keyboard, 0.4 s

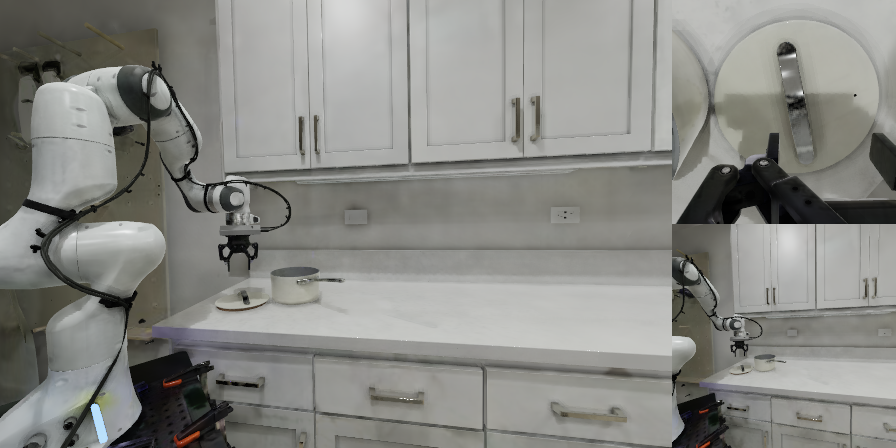R -373 202 1019, -4 100 7, -95 -1 -32, 65. Camera 342, 0 4 100, 100 2 0

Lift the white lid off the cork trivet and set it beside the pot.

> a5 f10 w1 k2 q1 x1
